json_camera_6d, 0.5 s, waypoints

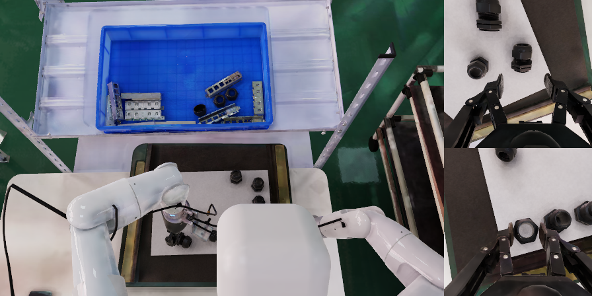R 137 285 1339, -52 25 82, 22 -88 41, 36. L -138 276 1304, -4 45 89, -41 80 -43, 61. Camera 1441, 0 -41 -91
{"right": {"position": [0.137, 0.285, 1.339], "rotation": [-0.823, -0.397, -0.406, 0.224, -0.884, 0.410], "gripper": 0.036}, "left": {"position": [-0.138, 0.276, 1.304], "rotation": [0.910, 0.384, -0.158, -0.414, 0.804, -0.428], "gripper": 0.061}}

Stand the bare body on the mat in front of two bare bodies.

{"right": {"position": [0.137, 0.288, 1.345], "rotation": [-0.821, -0.400, -0.407, 0.230, -0.884, 0.406], "gripper": 0.000}, "left": {"position": [-0.139, 0.282, 1.313], "rotation": [0.908, 0.389, -0.157, -0.417, 0.803, -0.426], "gripper": 0.062}}
